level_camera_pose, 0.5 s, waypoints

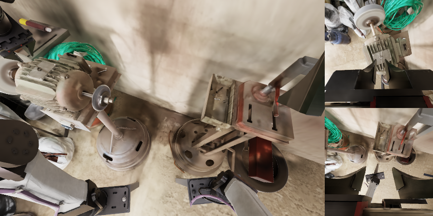R 287 197 127, 8 71 70, 99 1 -12, 87. L -386 266 305, -55 77 32, 53 3 85, 25. Camera 1552, 3 88 47, 100 -4 0
R572549282508571570599501488087 L403567326445577532553503585025

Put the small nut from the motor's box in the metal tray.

L404579327443578526544502590026
